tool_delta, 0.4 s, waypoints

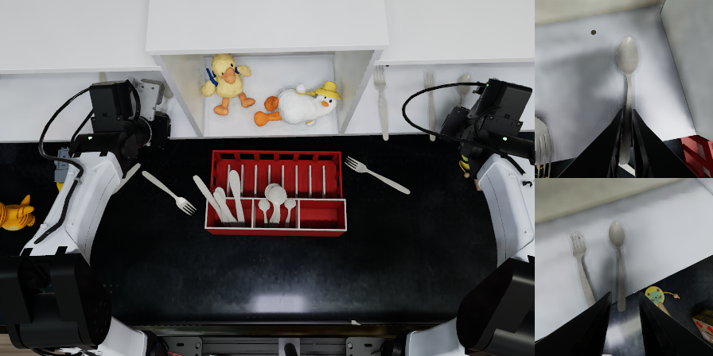R 394 716 312, 29 79 54, 90 -3 -43, 32. L -248 742 339, 13 80 59, 98 -1 -20, 11. Camera 848, -2 96 27, 100 2 0

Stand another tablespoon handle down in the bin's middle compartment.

R519496504509503495499 L510499476500505502496
